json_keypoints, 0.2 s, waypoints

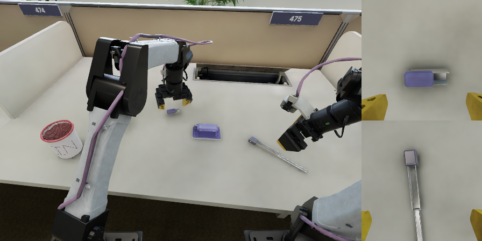R 272 -296 95, 35 34 -87, 67 -75 -3, 94. L 467 56 51, 18 5 -98, 25 -97 0, 75. Camera -89 33 505, 72 -1 -70, -1 -100 0
{"right": {"points": [230.1, -337.3, 200.0, 233.9, -253.8, 96.7, 309.7, -338.8, 93.7]}, "left": {"points": [444.9, 50.1, 169.3, 478.6, 9.5, 51.4, 454.6, 101.9, 51.4]}}

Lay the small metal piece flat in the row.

{"right": {"points": [230.8, -337.6, 200.1, 233.8, -253.8, 96.9, 309.9, -339.1, 93.3]}, "left": {"points": [451.6, 51.8, 129.0, 485.2, 10.1, 11.4, 461.9, 103.0, 10.9]}}
